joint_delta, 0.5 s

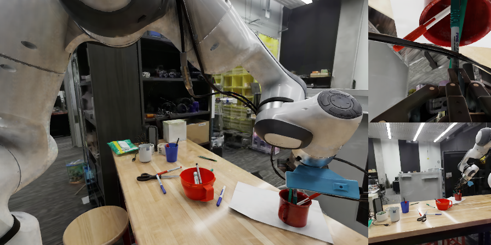R joints -54 26 14 -107 54 146 -98, 590 -418 143, 63 13 -76, -20 98 0, 8. Camera -44 -406 432, 82 54 -20, 54 -84 -1

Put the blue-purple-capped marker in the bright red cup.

R511482489491472493530526
